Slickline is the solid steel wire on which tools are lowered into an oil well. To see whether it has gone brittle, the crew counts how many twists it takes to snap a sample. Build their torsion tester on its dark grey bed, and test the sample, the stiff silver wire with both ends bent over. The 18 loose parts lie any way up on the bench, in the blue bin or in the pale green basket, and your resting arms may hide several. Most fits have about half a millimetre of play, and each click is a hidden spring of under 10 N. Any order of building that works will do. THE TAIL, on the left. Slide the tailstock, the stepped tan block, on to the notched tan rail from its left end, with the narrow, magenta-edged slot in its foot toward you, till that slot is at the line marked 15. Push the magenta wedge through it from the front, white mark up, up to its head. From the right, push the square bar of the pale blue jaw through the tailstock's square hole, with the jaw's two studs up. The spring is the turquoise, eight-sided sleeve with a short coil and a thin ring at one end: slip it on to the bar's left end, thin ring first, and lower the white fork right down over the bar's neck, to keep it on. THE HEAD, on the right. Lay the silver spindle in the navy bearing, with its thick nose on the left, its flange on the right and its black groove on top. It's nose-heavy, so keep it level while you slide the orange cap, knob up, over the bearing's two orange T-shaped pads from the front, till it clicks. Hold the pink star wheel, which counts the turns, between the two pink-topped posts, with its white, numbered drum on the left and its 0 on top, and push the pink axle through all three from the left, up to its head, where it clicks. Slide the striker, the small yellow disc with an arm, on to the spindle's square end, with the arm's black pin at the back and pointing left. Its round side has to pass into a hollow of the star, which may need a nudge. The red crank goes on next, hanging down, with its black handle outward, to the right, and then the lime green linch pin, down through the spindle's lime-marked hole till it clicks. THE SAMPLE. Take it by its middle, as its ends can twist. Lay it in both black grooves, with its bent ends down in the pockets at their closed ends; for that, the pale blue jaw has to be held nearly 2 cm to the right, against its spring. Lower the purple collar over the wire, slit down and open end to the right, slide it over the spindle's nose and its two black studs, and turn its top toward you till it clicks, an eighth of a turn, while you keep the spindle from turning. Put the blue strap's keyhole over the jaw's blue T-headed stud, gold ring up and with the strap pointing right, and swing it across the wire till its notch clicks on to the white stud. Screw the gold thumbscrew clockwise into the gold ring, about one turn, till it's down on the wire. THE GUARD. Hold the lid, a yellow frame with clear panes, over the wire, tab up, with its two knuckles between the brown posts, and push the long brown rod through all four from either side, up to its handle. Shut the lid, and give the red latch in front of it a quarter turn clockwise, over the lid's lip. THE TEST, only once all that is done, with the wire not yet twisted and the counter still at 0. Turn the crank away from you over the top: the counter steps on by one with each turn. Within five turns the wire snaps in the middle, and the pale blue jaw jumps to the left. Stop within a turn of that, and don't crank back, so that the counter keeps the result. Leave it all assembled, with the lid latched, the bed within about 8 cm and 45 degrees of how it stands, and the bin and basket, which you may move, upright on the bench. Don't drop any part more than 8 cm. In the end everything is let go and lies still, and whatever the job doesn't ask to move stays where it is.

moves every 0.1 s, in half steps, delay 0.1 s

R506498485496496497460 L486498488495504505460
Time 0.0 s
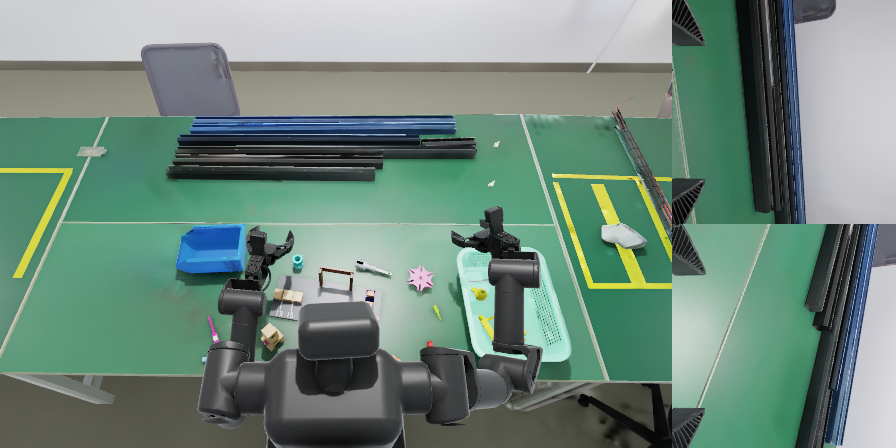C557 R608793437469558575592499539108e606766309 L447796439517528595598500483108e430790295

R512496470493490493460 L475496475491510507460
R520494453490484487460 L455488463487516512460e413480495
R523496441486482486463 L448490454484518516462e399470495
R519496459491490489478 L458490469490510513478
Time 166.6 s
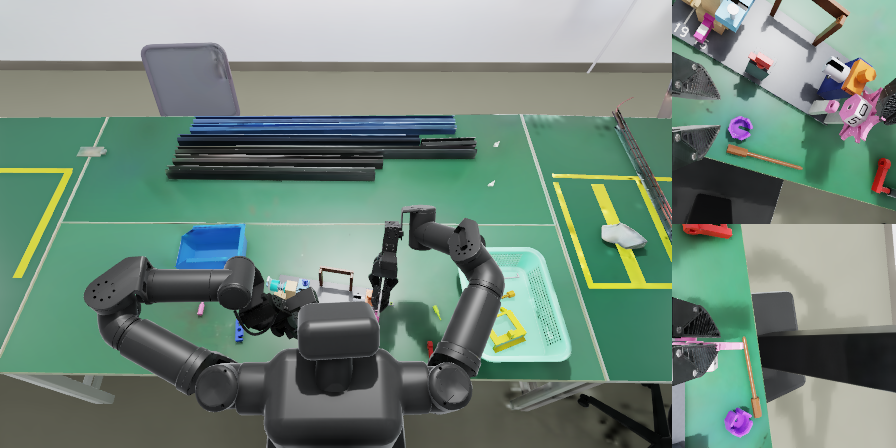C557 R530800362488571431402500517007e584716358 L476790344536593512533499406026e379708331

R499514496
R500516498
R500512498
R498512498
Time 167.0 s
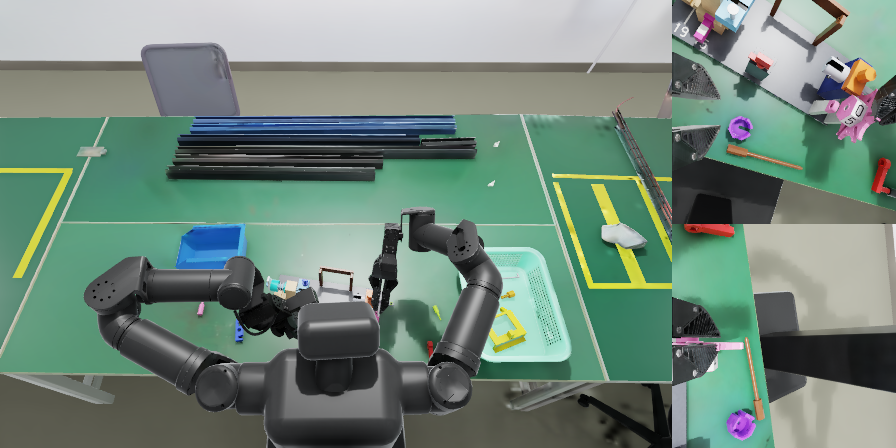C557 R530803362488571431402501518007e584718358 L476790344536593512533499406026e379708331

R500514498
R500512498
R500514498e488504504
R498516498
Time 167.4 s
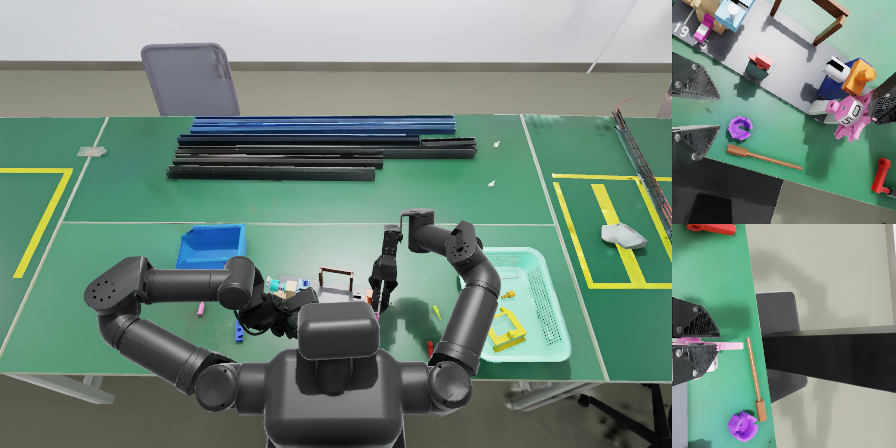C557 R530805362488571431402500518007e583719359 L476790344536593512533499406026e379708331

R502512498
R502512498
R502516498
R502514498
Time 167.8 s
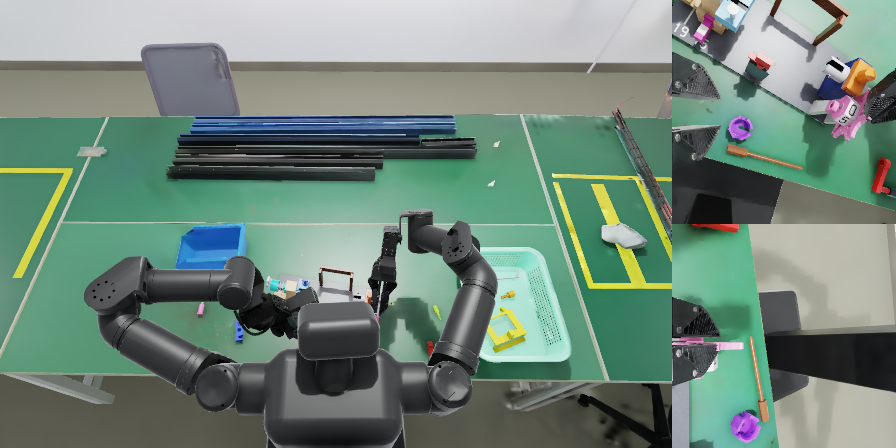C557 R530807362488571431402500518007e581720359 L476790344536593512533499406026e379708331

R499510496
R500508498
R502508498
R502506498
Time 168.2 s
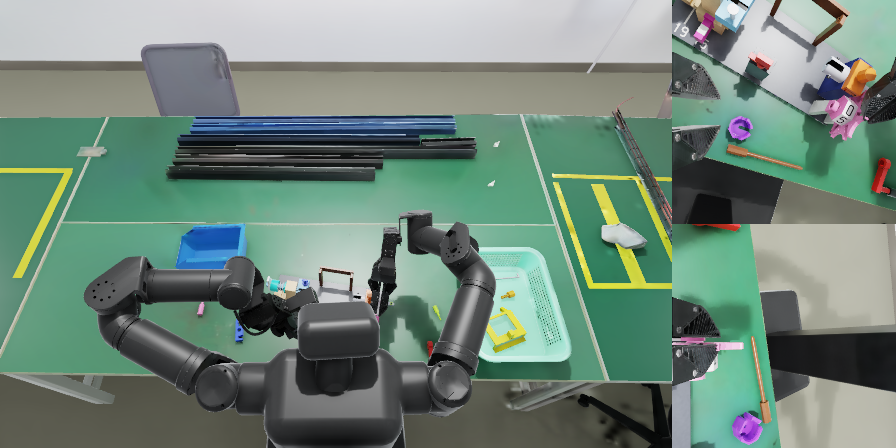C557 R530809362488571431402500518007e581722359 L476790344536593512533499406026e379708331

R500504498
R500504498
R501504496
R501502496
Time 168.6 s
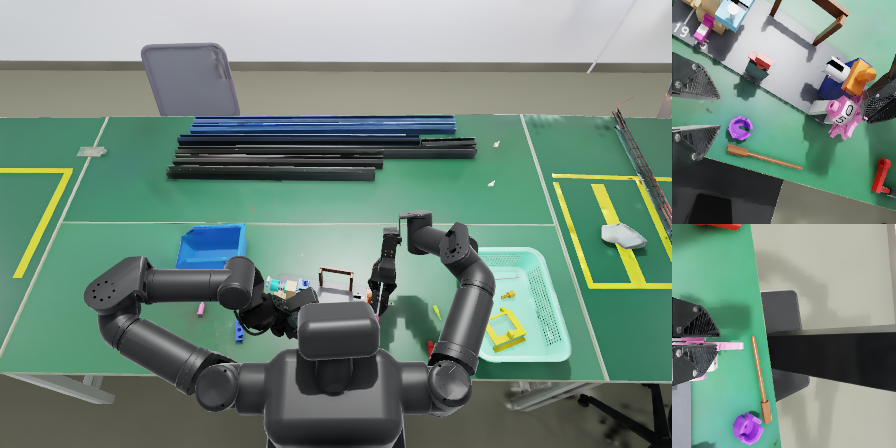C557 R530809362488571431402500518007e581722359 L476790344536593512533499406026e379708331

hold
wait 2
R500502500
R500504500
hold
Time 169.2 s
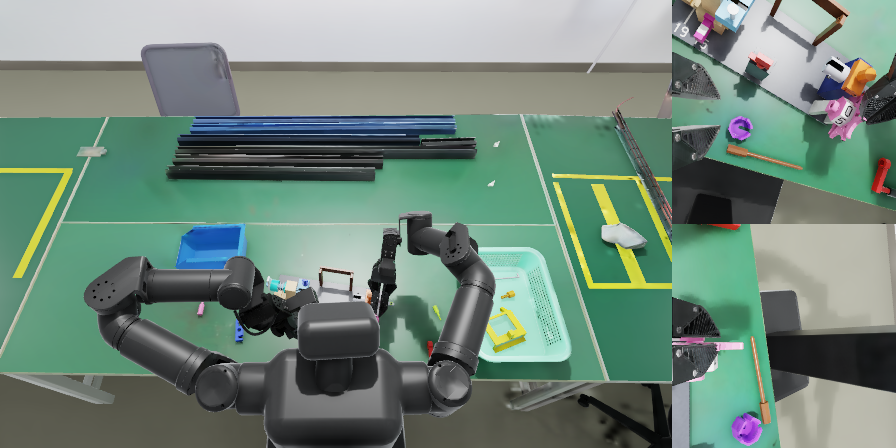C557 R530809362488571431402500517007e581722359 L476790344536593512533499406026e379708331

hold
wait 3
R500502502
hold
hold
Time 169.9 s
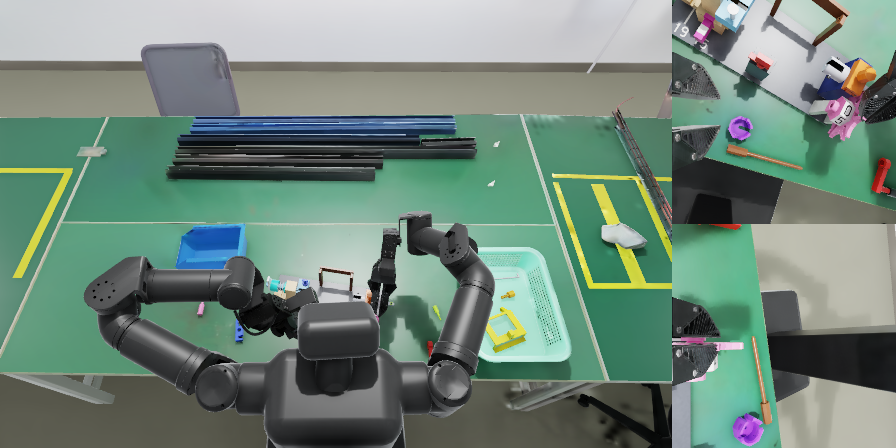C557 R530810362488571431402500517007e580723359 L476790344536593512533499406026e379708331

hold
hold
R500498500
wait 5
L484508504502494498508
L467514510504488498508
L441524512503478496506
L427530515505474495500
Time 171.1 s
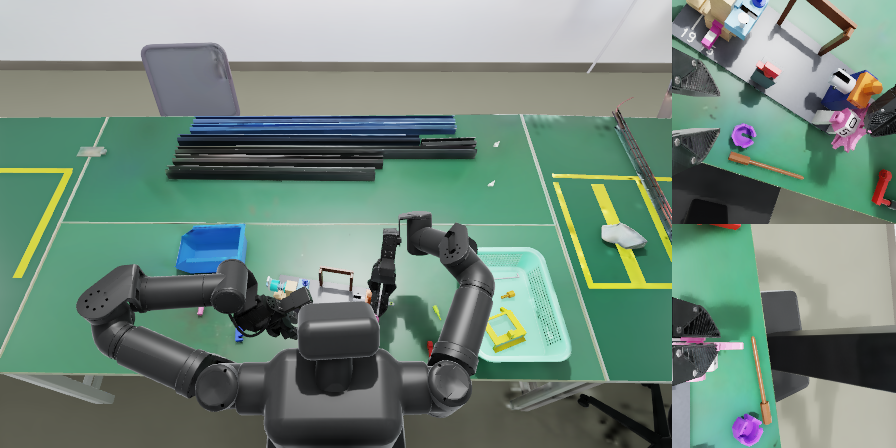C557 R530810362488571431402500517007e580723359 L471792346537592516539501408032e375711322

L406542518507466493500
L394548522509460491500
L381552519507456491500
L380554519507456491500
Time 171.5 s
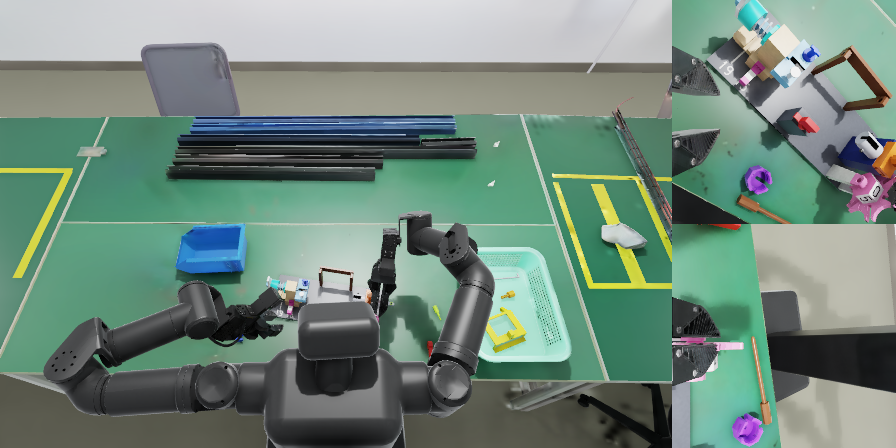C557 R530810362488571431402500517007e580723359 L451800352535588532560505420033e367719291

L378554520509456491500
L378556520509454491500e540520374
L376558520509454491500e538522406
L378556526509456489500
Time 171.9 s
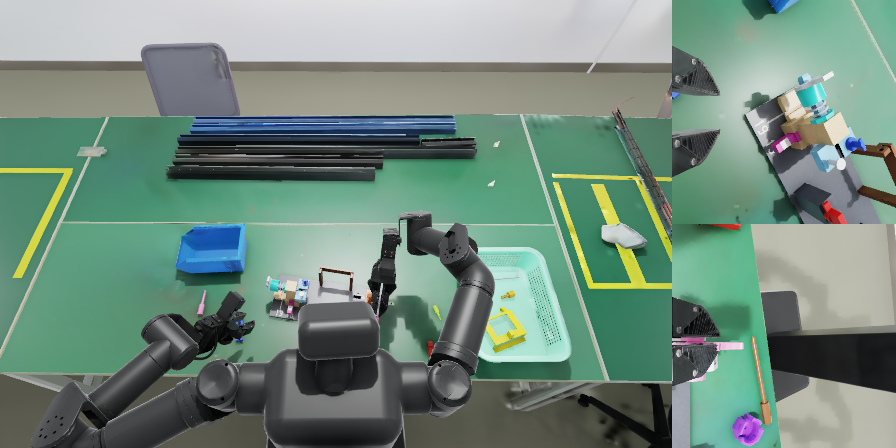C557 R530810362488571431402500517007e580723359 L426810358528583549581506442033e372723262

L374556526509456491500
L373556528511456493500
L377554528511456493500e523548477
L381552527511458493500e522558485
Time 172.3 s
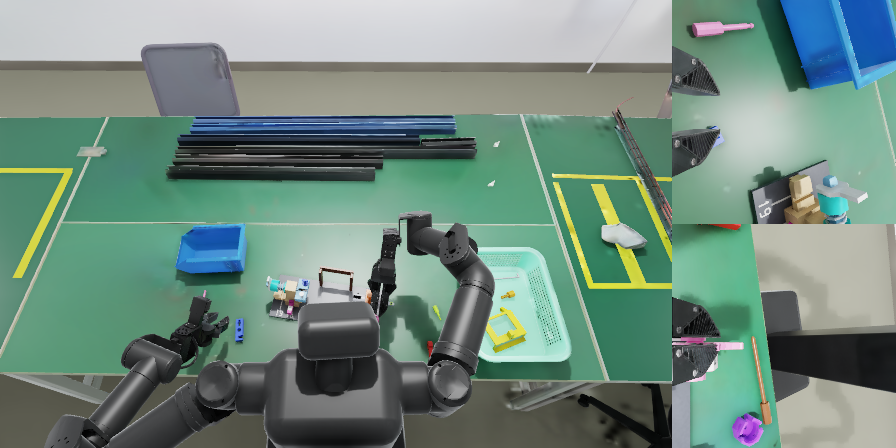C557 R530810362488571431402500517007e580723359 L402821363517577562595504470033e377728253

L403540529511466495500
L420532524507472495500
L442526522505480495500
L454524522506484497500
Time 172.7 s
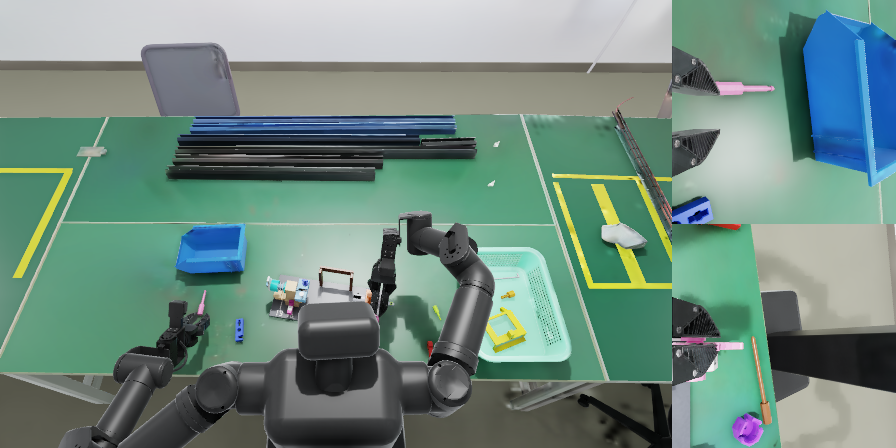C557 R530810362488571431402500517007e580723359 L383829368505573569600501492033e380737252

L471522522504490498500
L481520523502494500500
L490510517
L497502508
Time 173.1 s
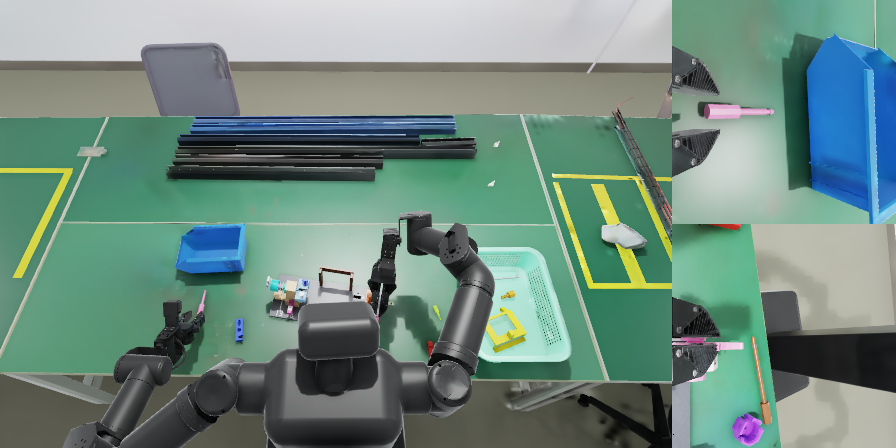C557 R530810362488571431402500517007e580723359 L378834371501571570600500499033e380741255

L499498504
L499498504
L499498504
L498498502
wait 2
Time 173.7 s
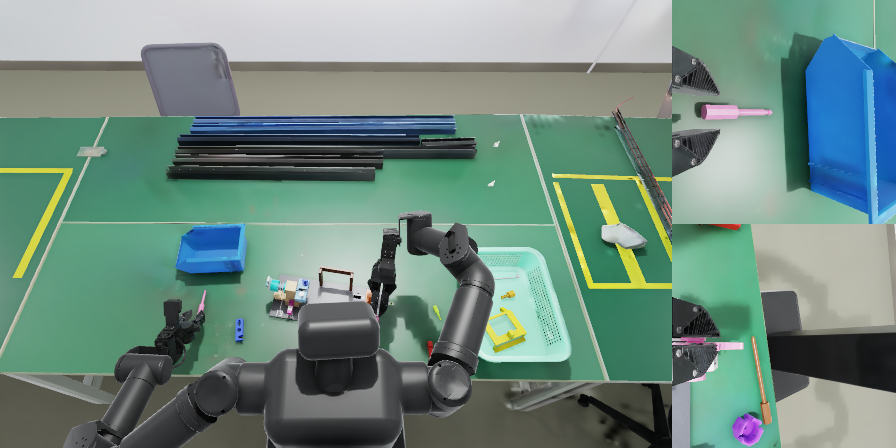C557 R530810362488571431402500517007e580723359 L378834372501571570600500499033e380742256

hold
L500508514
L499516526
L502520530
L503520524
L503516520
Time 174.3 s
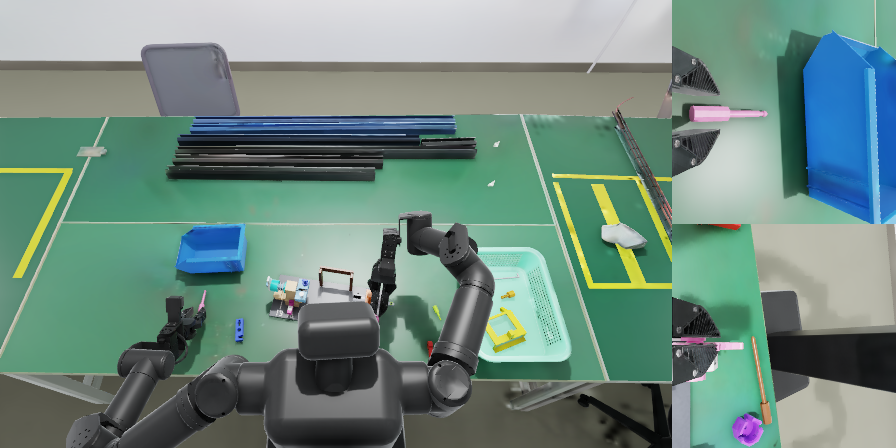C557 R530810362488571431402500517007e580723359 L377837376501571570600500499033e379744260

L502512516
L501506510
L501508508
L501510510
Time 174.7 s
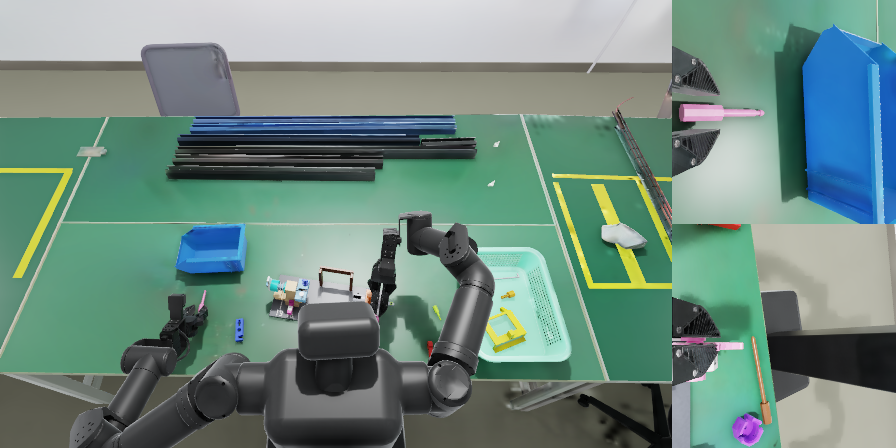C557 R530810362488571431402500517007e580723359 L378839379501571570600500499033e378746263

L501510510
L501508506
L501506504
L500506502
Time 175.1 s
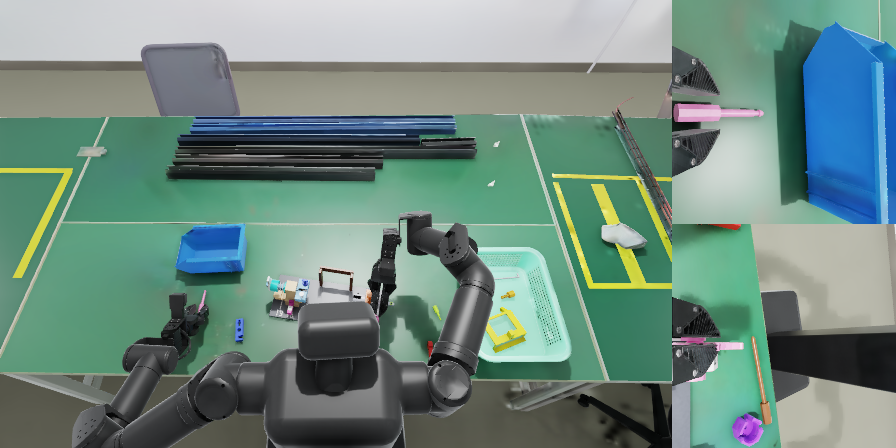C557 R530810362488571431402500517007e580723359 L378841380501571570600500499033e378747264

L502504500
L502502500500500500467
L502502500500500498467
L502500500500500498476
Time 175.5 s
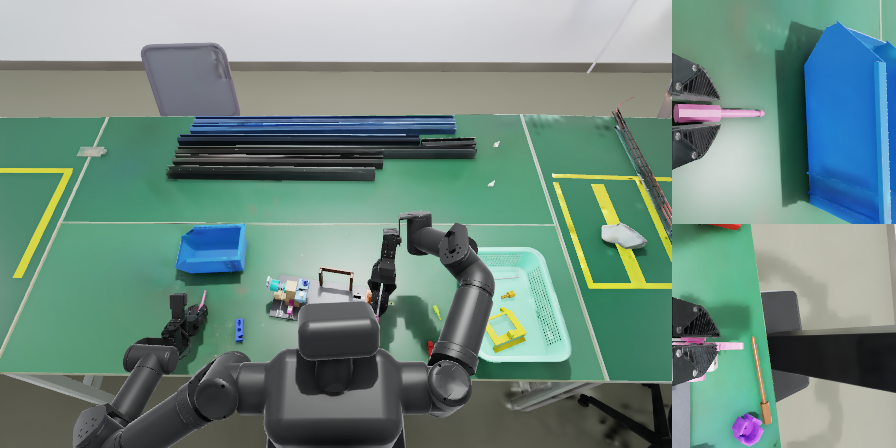C557 R530810362488571431402500517007e580723359 L378842380501571570600500499020e378747265

L502502500500500500485
L502502500500500500485
L502502500500500500485
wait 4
L500482498
L500462498
L504432501500502500490
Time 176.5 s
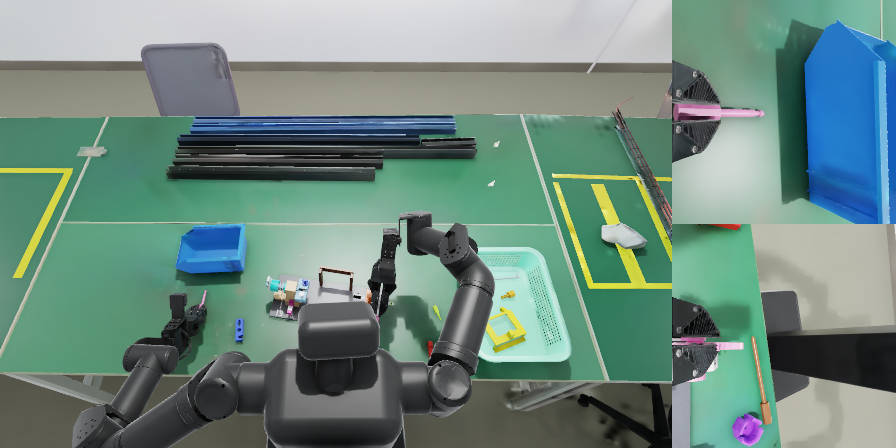C557 R530810362488571431402500517007e580723359 L378840380501571570600499499016e378746264

L510416503500506500490
L521392503500510500490
L531376502500514498490
L537364503502516498490
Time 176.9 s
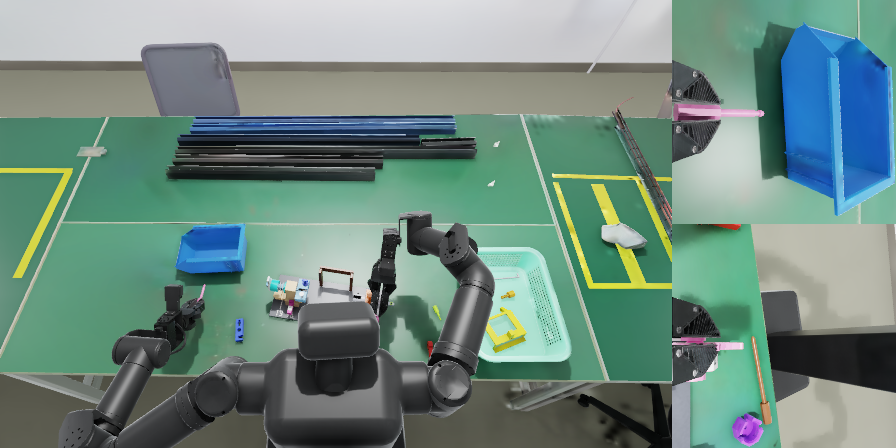C557 R530810362488571431402500517007e580723359 L382823379506573569600497495016e377739260

L536364501500516500490e503480479
L550370500498522498490e499486494
L563372504499526496490
L589404503499536496490
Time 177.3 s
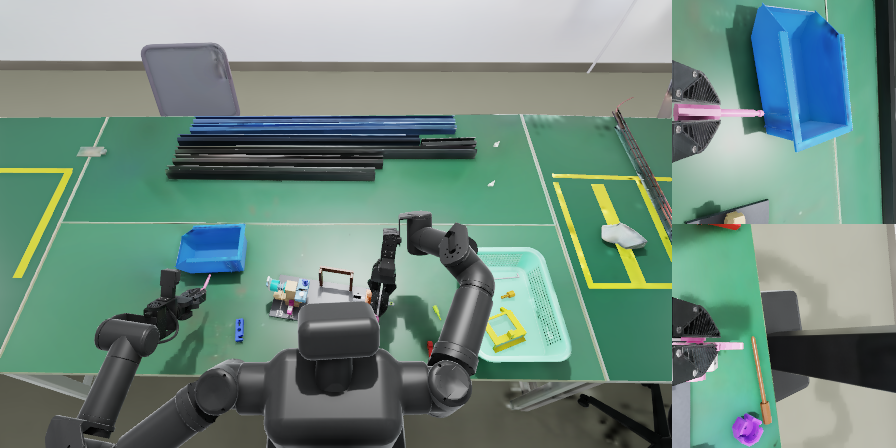C557 R530810362488571431402500517007e580723359 L392798378518574565598493481016e376734258

L611434500497546494490
L628468492493552491490
L632486491493552491490
L636498489493552491490
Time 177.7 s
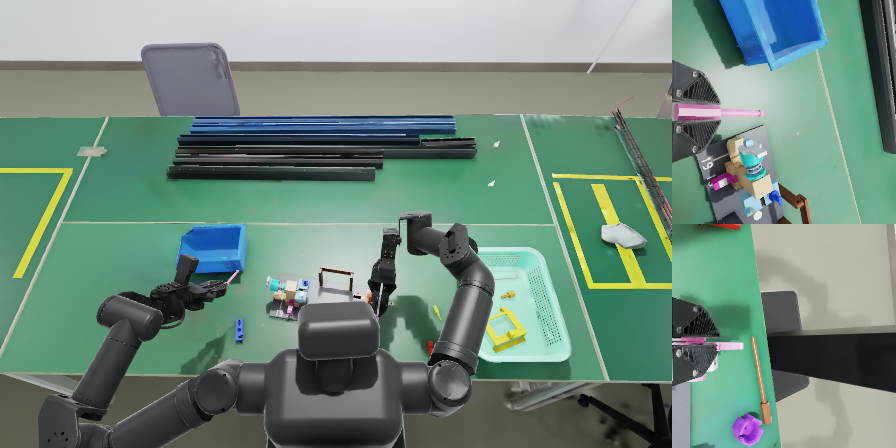C557 R530810362488571431402500517007e580723359 L415787377541574552586486451016e372729267

L638500488493554491490
L637500486491554491490e480470611
L635502487491554491490e486462627
L636498489493554491490
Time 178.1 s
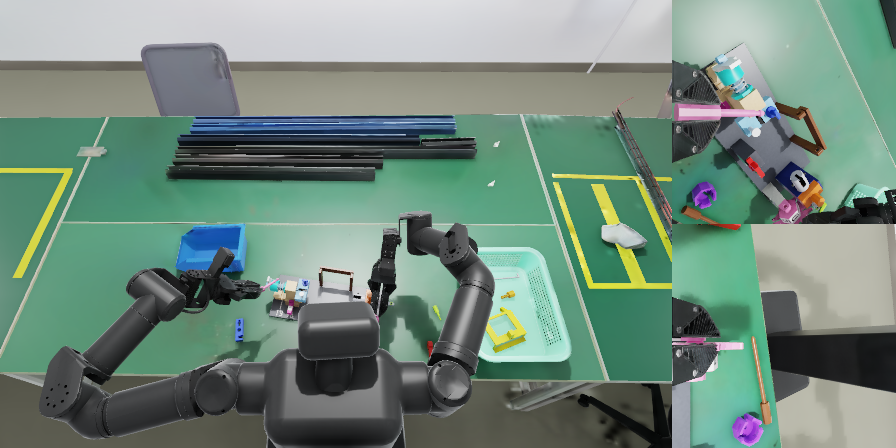C557 R530810362488571431402500517007e580723359 L444787374562573528561477424016e368723286

L635500487491554491490
L633506485489554491490
L631512485489552491490
L621540484491548491490
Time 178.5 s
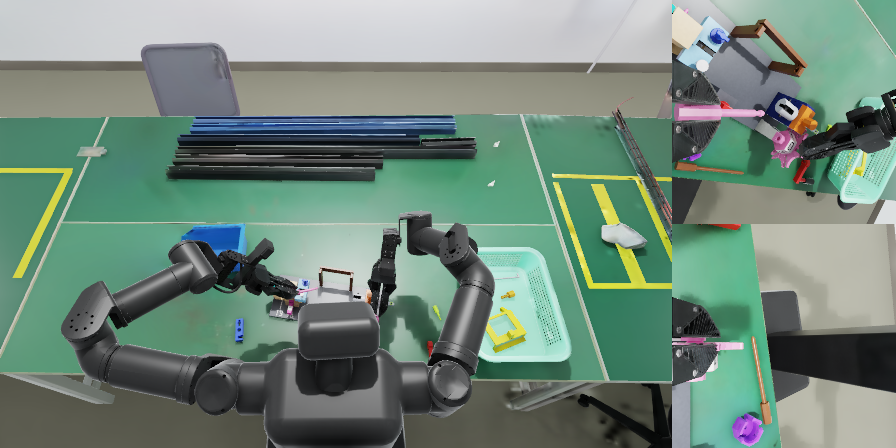C557 R530810362488571431402500517007e580723359 L471787371572569497526469409016e372712316

L613566485493544491490
L589590487491534495490e590524618
L571602489494528497490e587540596
L549594492496520497490
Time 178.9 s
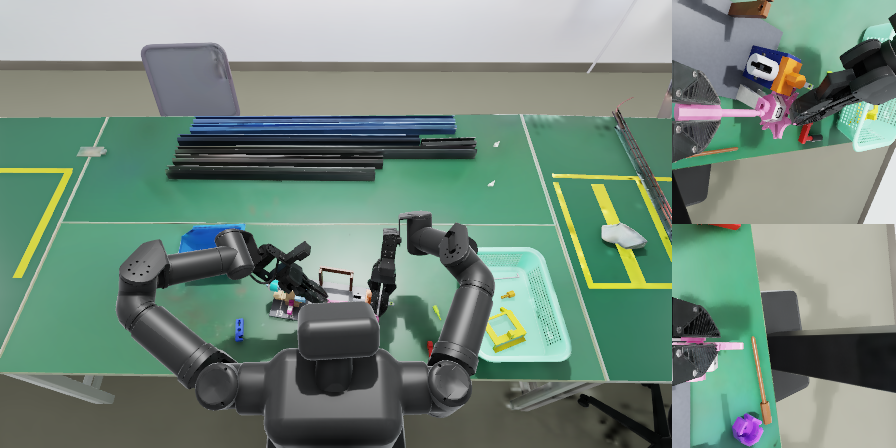C557 R530810362488571431402500517007e580723359 L492800369572564473497464407016e388713342

L539578491496514497490
L531560494496510499490
L531546494498508498490
L530532496
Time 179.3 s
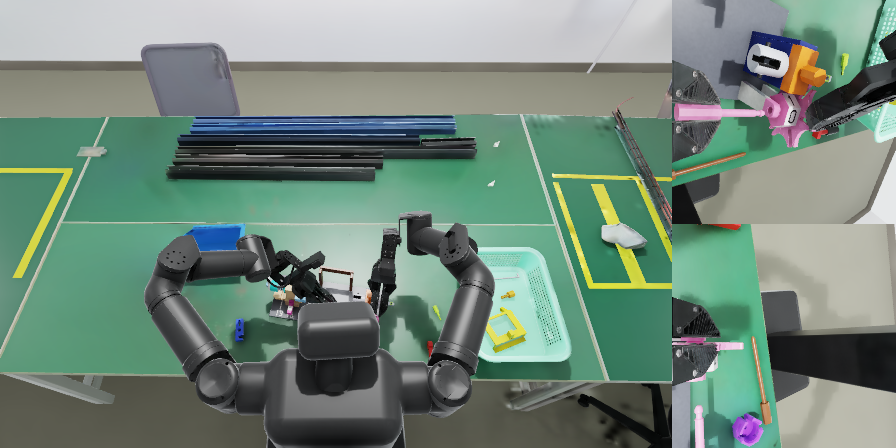C557 R530810362488571431402500517007e580723359 L499815368570562465488462408016e399721352

L526524497
L518512498
L510502499
L506496501
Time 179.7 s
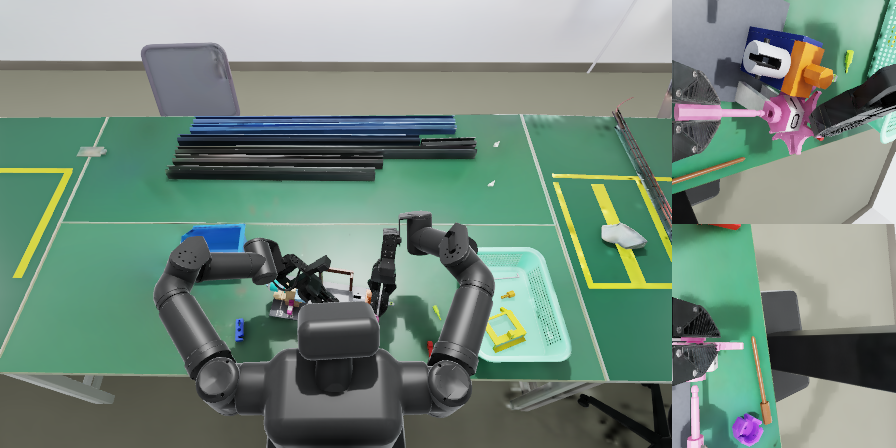C557 R530810362488571431402500517007e580723359 L502819367569562464487461409016e402725354

L504496501
L504496501
L504498501
hold
hold
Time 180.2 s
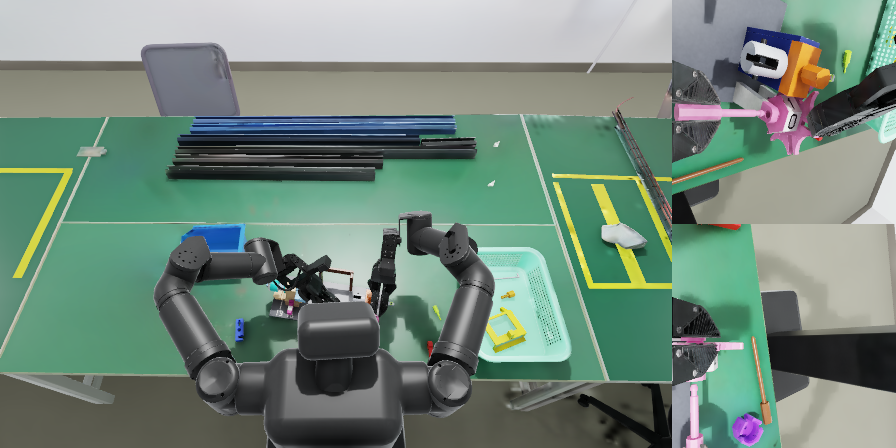C557 R530810362488571431402500517007e580723359 L503819367570562464487462409016e402725354

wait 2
L502500500500502498490
L504498499
L504500498
L504500499
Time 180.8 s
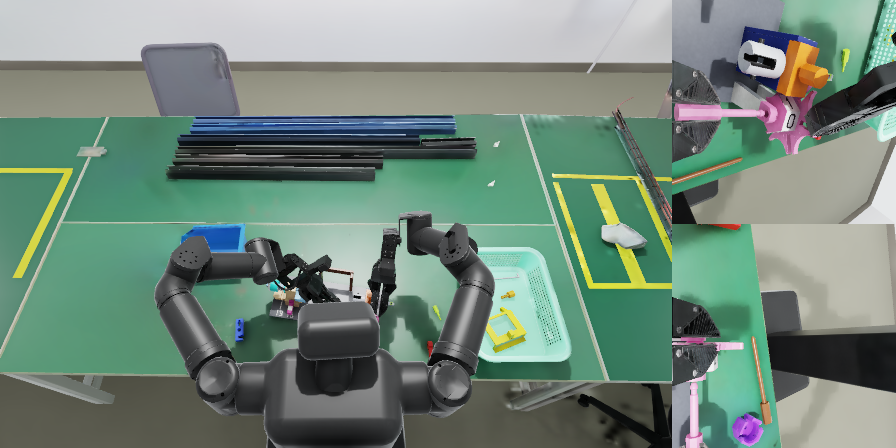C557 R530810362488571431402500517007e580723359 L504819367570561463486462409016e403725354

L508500497
L510500499
L510498497
L508500497
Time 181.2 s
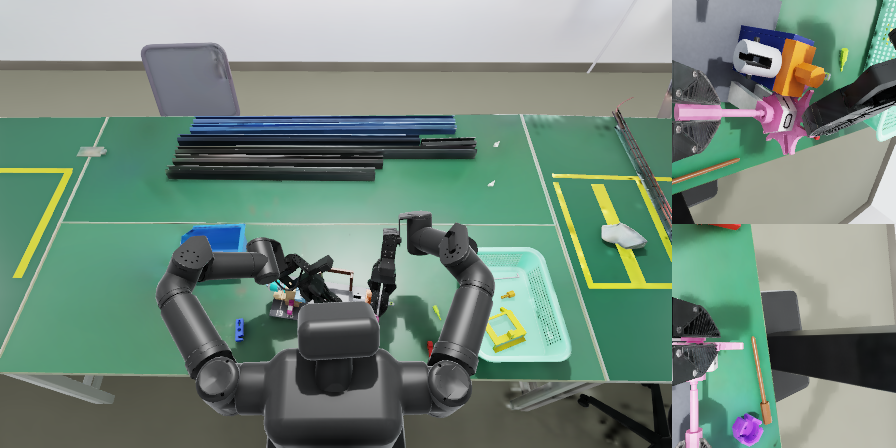C557 R530810362488571431402500517007e580723359 L505819367570561463485462409016e404725355

L508500499
L510500499
L508500499
L508500499
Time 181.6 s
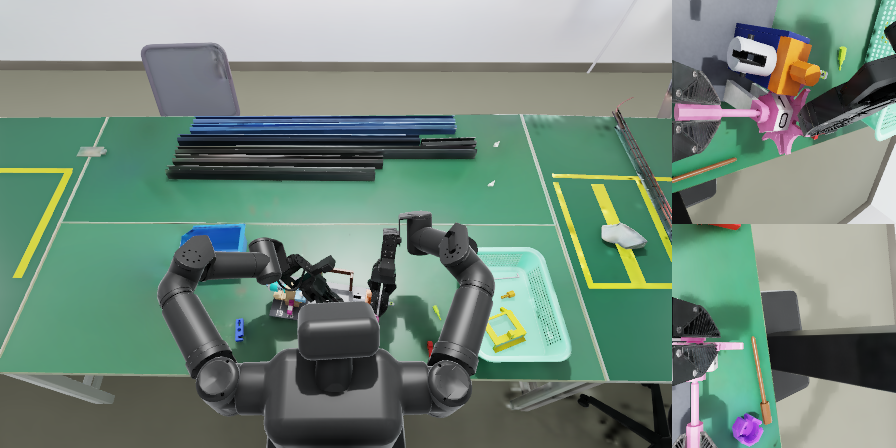C557 R530810362488571431402500517007e580723359 L507819366570561463485462409016e405725355

L506500499
L506498499
L506498497500502498490
L506498497
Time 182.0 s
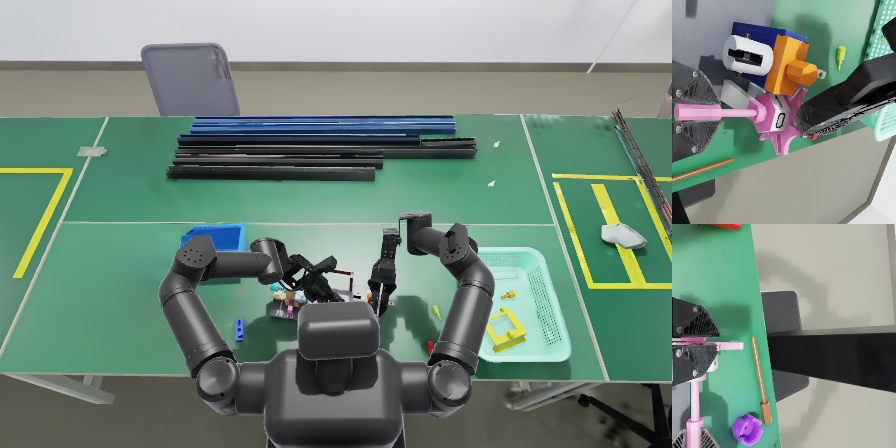C557 R530810362488571431402500517007e580723359 L508819366570561463485462409016e405726355

L504498498
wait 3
L502498498498500500490
L500498498
L504498498
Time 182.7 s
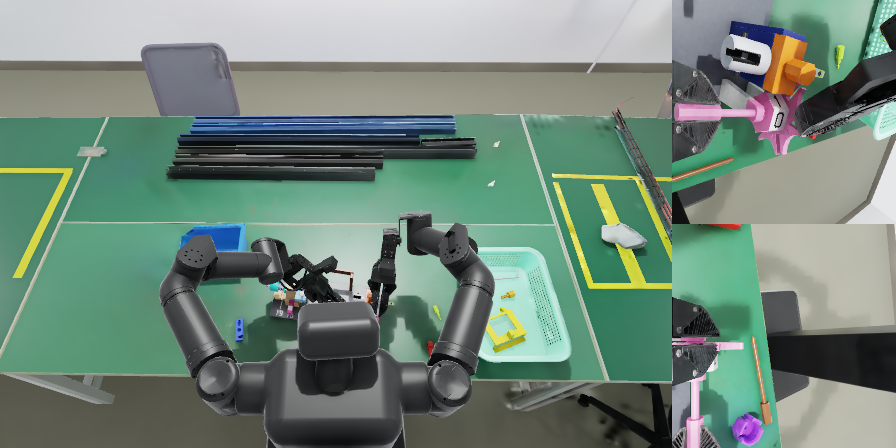C557 R530810362488571431402500517007e580723359 L508819366570561463485462409016e406726356

L510498497
L514498496
L514498496
L516498496
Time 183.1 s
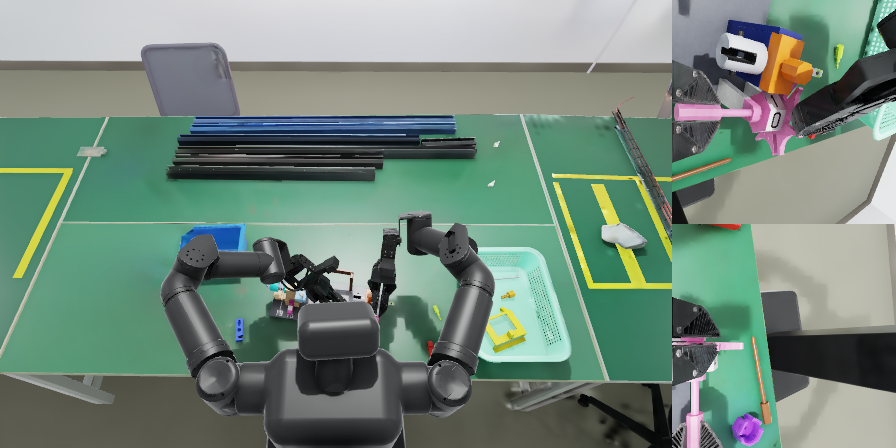C557 R530810362488571431402500517007e580723359 L509819366570561462485461409016e407726356

L520498495
L520498495
L516498496
L514498496
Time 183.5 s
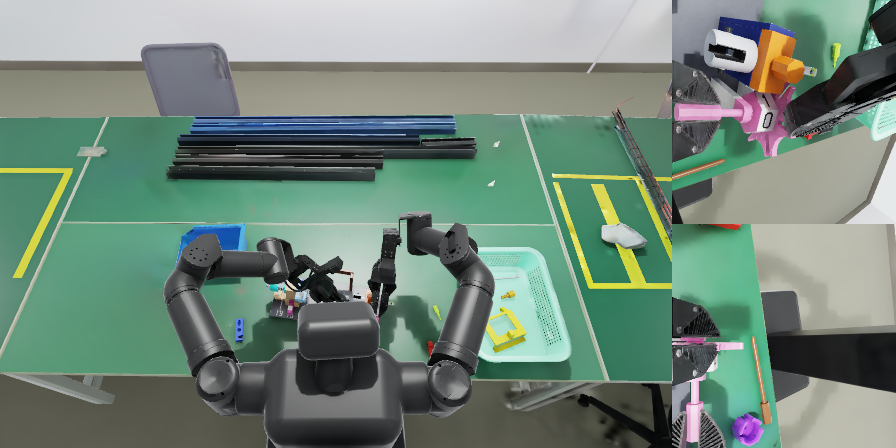C557 R530810362488571431402500517007e580723359 L512819365570561462485461409016e408726357

L516498496
L516498496
L514498496
L512498496
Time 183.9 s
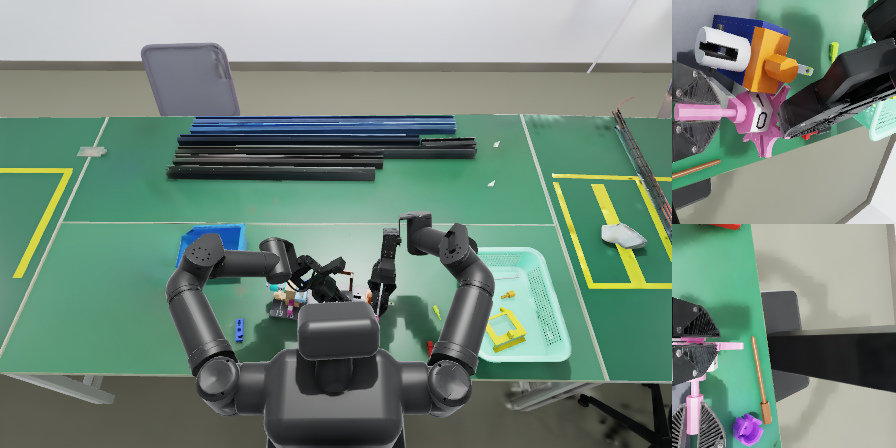C557 R530810362488571431402500517007e580723359 L514819365570561462485461409016e410727358

L514498496
L514496496
L514496496
L514496496498500498490
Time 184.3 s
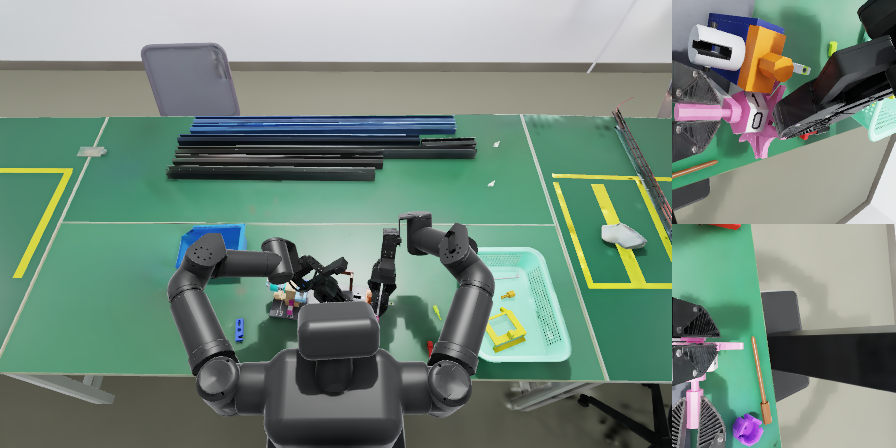C557 R530810362488571431402500517007e580723359 L516819365570561462485461409016e411727358

L514496496
L514496496
L514496496
L514496496
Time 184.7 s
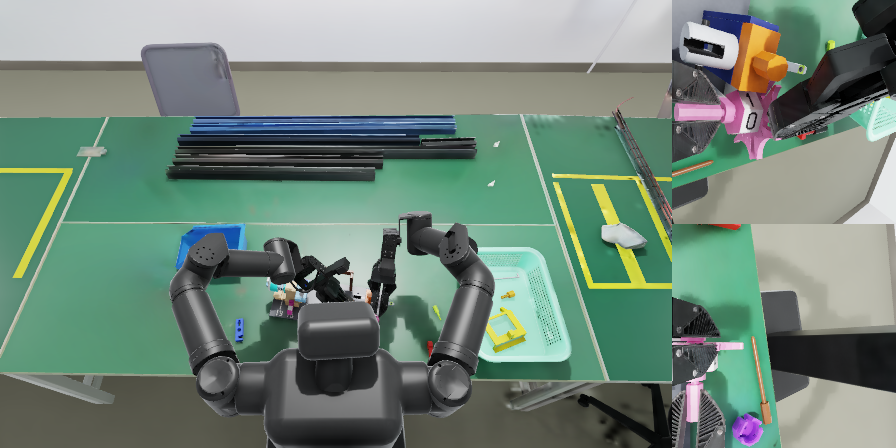C557 R530810362488571431402500517007e580723359 L517819365570561462485461409016e412727358

L512496496
L510496497
L508496497
L508496497
L508496497
L508496497
L508496497
L508496497
L508496497
L504498499
R500498500 L502500500
R500498500500500500520 L502500500500500500514
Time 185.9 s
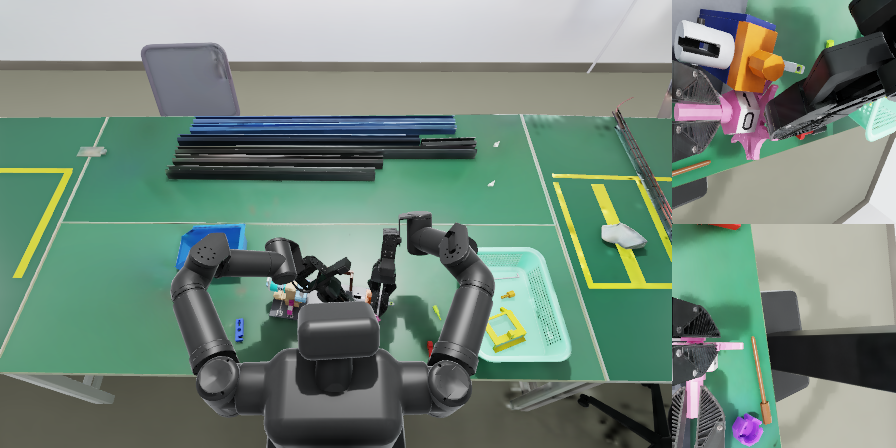C557 R530810362488571431402500517007e580723359 L518819364570561462485461409016e412727359

R500498500500500500520 L502498500500500500507
R500500500500500500517 L502498500500500500506
R500500498500500500507 L497502504
L497502504
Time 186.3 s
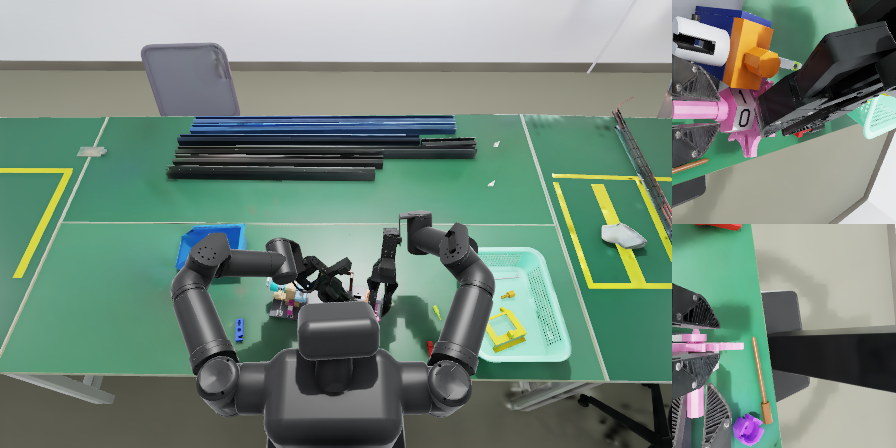C557 R530809362488571431402500517024e580722359 L519818364570560461484460410022e413727359

L497502504
L498502502
L498502502
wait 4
R502486516 L487490508
R504472530 L474478515
R508452549 L450466522502498502500
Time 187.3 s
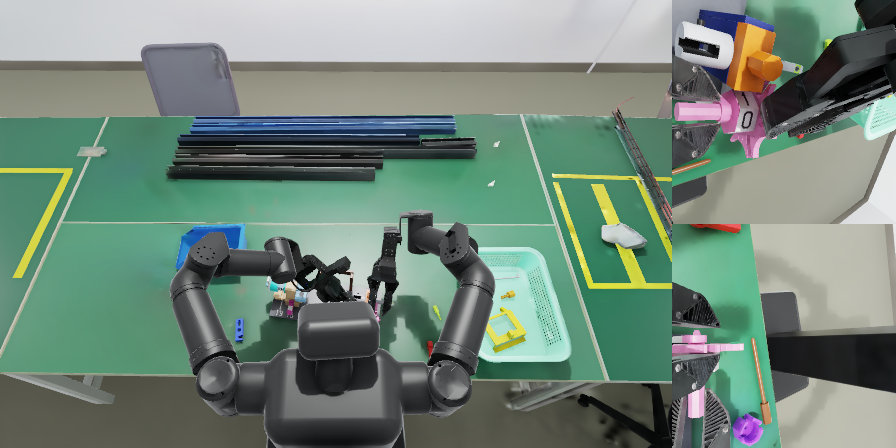C557 R531808363488571430402501517025e580722359 L517817365570560462485460410022e411726358

R514440561 L436462522
R542434561516496500516 L414464525507496505500
R569434554528494500516e533420490 L400466525509492509500
R594436538538494501512e563396470 L390468522510490513500
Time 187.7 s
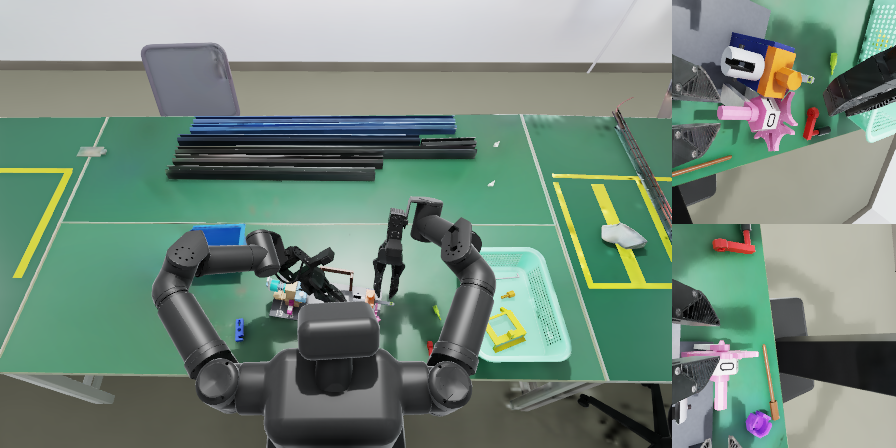C557 R537796374489575435401500516033e582717359 L502810370569564465488463408022e401719353

R612450522542494497505 L388472520512492513500
R610458512542494499500 L387474518512492513500
R604466511542494501500 L387474518511490511500
R604476513545492502500 L385472519511490511500
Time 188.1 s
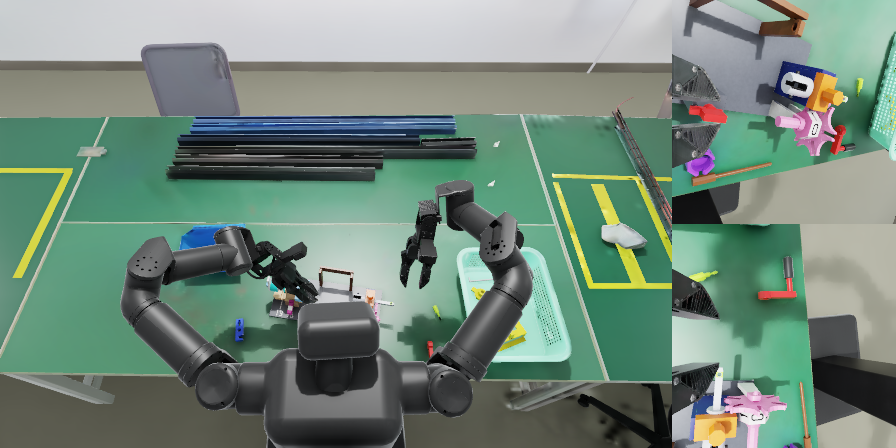C557 R559789378494591459401498510041e598701348 L479805374564572475498469405022e387711341

R609486514545492502500 L380472519512490513500
R614490512547492504500 L374470522514490514500
R618492511549492504500 L370468525514488514500
R618498511549492504500 L372468524514488512500
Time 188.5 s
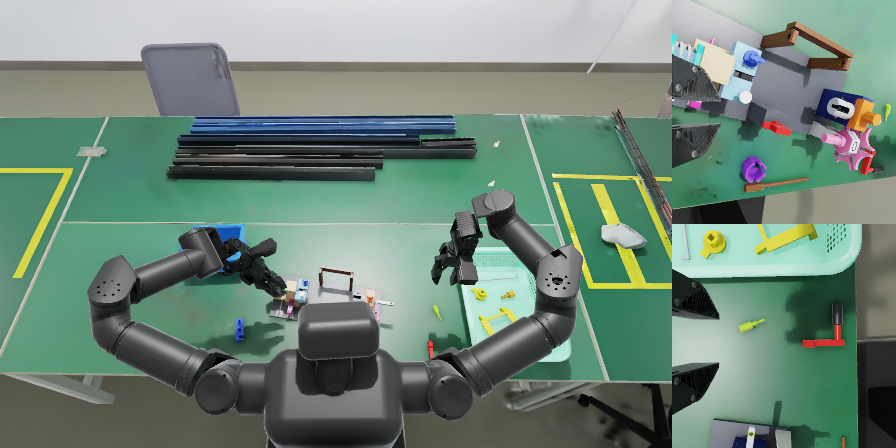C557 R584788380497599490400497502041e617702327 L453800379558580486507478403022e376709325

R614504512549492502500 L376470524514488512500
R600530507540494501500 L388474522512490513500
R583552503534496502500 L400474521511490511500
R571580501529496502500 L398476521511490511500
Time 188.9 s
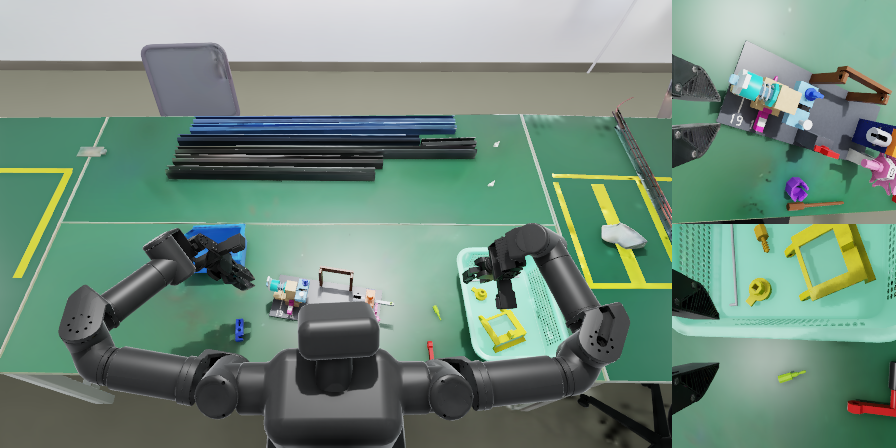C557 R607792384496597522400497495041e628712304 L429795383551586497516487402022e369712309

R568596497526496501500 L392476520511490511500
R558598493520496499500 L408478520511492509500
R549592490516496502500 L428480517509492507500
R539578491514496500500 L449486511507494505500
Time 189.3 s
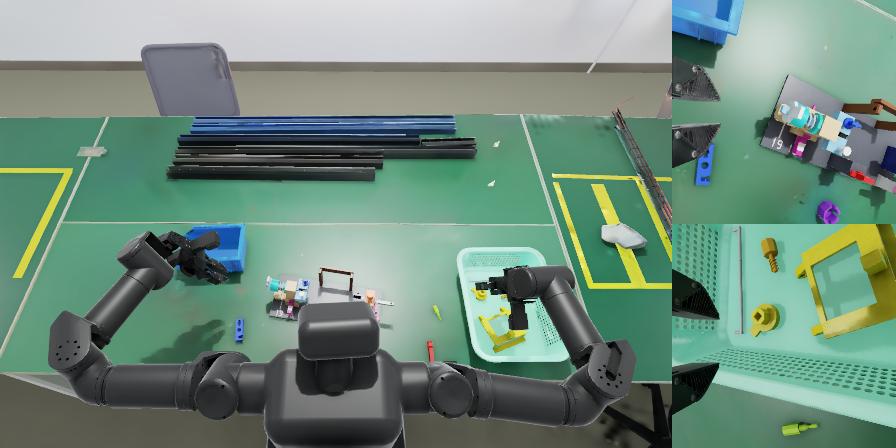C557 R621809386495591541400498491041e629720289 L409791386544590506522495403022e367717300

R537572489510498501500e497522474 L459488509504496503500
R530562494508500501500 L472492506502498504500
R527550503508502499500 L478494505
R517542504 L490496501
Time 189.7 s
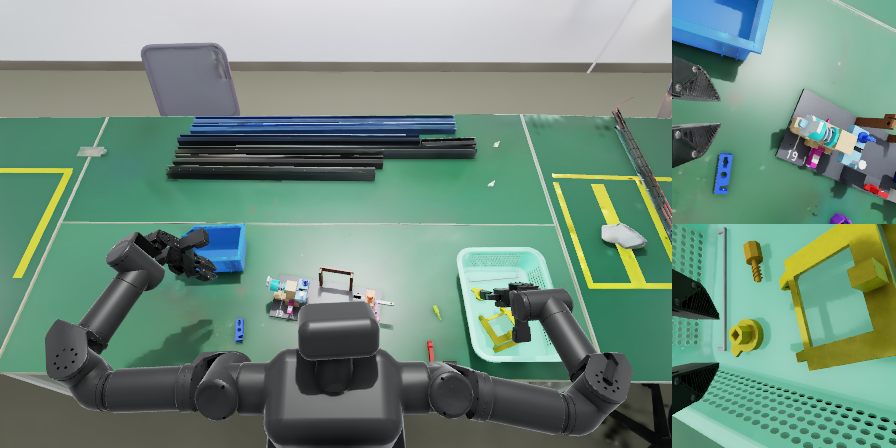C557 R627821386494587549401499490041e629723285 L401790388541591509525498403022e367719298

R510540503502498500500 L494498503
R506524499
R505512493
R502504498
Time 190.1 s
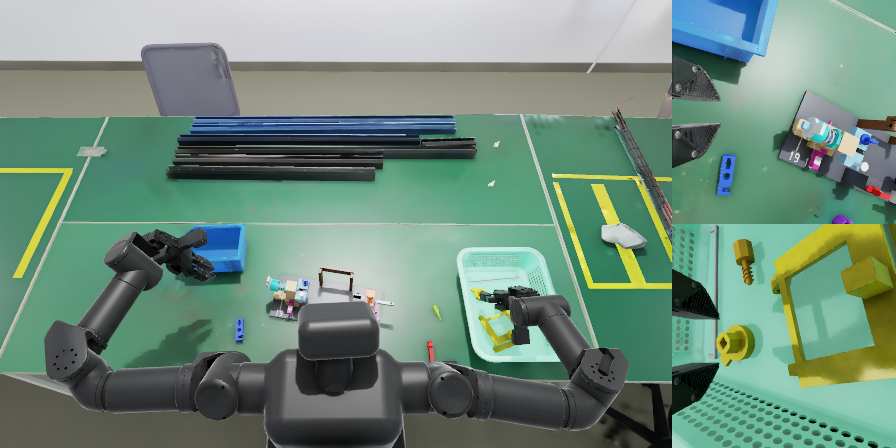C557 R629827387494586551401499489041e629723287 L400789388541591509525499403022e367719297

R502502498
R504502498
R504502498
R502502498
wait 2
